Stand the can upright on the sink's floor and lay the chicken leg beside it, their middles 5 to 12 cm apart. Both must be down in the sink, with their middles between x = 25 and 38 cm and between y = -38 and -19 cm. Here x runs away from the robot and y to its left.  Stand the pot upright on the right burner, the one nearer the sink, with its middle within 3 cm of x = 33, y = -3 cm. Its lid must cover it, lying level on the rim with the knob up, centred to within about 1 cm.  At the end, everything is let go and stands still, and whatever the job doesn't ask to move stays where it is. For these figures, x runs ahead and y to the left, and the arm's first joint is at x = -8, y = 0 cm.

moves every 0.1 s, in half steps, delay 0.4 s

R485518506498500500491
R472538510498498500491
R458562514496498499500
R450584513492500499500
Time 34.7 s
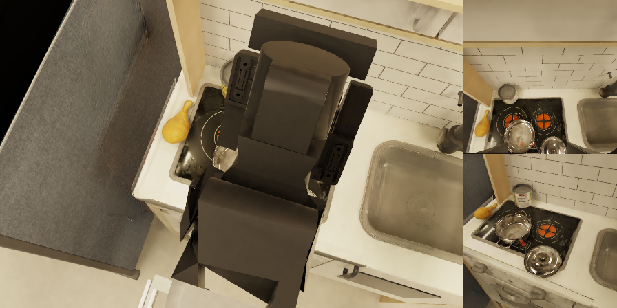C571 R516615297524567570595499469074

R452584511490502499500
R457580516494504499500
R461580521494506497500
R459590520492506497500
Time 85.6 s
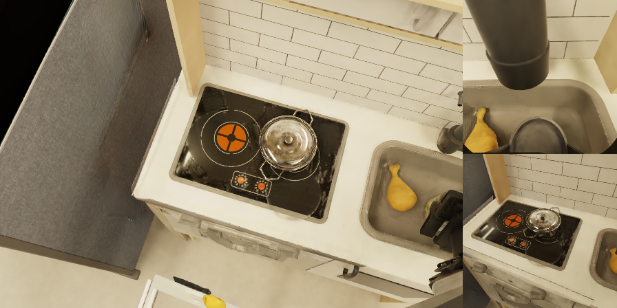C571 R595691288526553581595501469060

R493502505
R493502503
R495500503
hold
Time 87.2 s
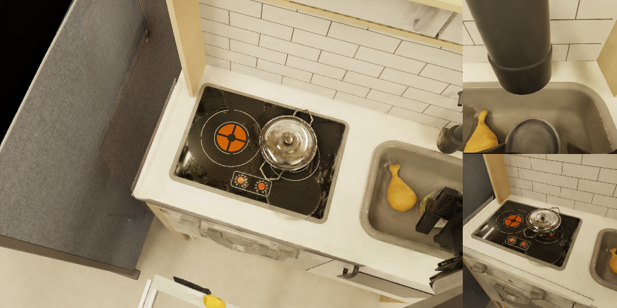C571 R595691289524551582596502471075

R490442468
R485422462
R492400458
R493392461
R488424470
R481460479
R478494483495498505500
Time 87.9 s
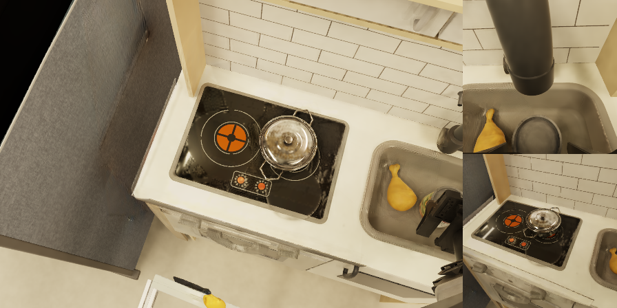C571 R593686287524551583596503471075

R478506483495500507500
R482502483495500505500
R484500484
R488496486
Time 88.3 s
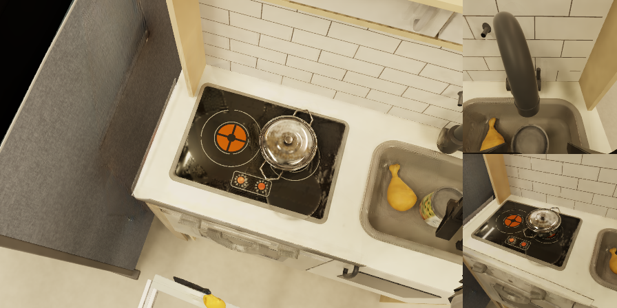C571 R595673285526549583596499471075

R497490492
R505484497
R506488499
R504494501
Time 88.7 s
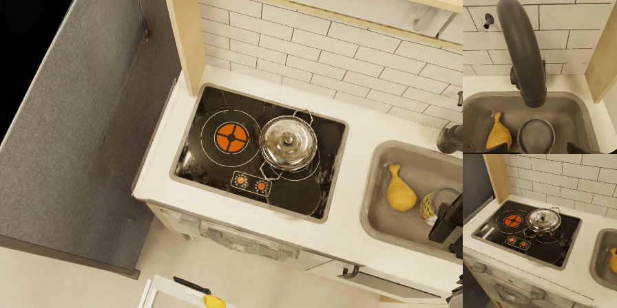C571 R592676284523552582596503471075

hold
hold
hold
hold
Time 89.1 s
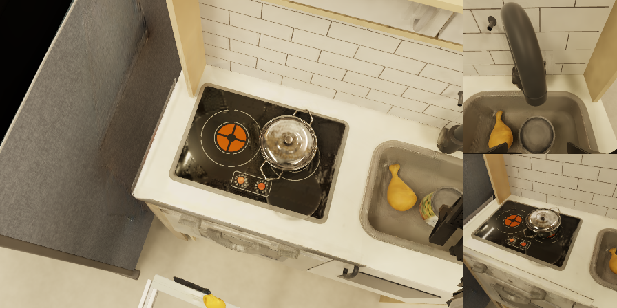C571 R592674283524551582596502471075

hold
hold
hold
hold
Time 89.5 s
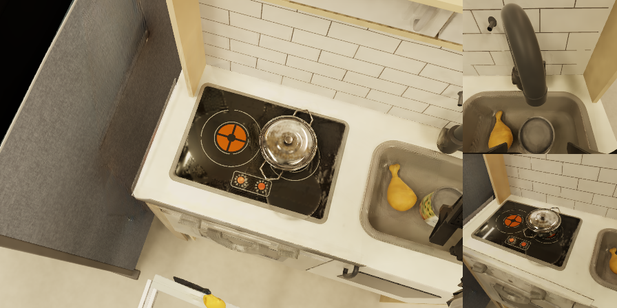C571 R592674283524551582596502471075

hold
hold
hold
hold
